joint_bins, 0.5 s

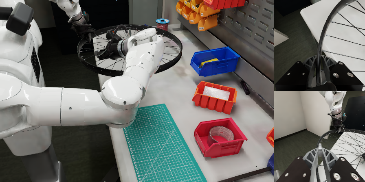R joints -8 -86 9 -68 55 11 69, 280 273 163, -57 72 -40, 78 63 3, 8. L joints -103 -51 147 -109 -163 23 19, 238 630 68, 23 33 -91, 83 -56 1, 10. Camera 215 -670 653, 19 78 -60, 97 -24 0

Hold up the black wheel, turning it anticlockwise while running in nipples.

128 128 128 128 128 128 128 0 116 126 128 115 117 120 148 0
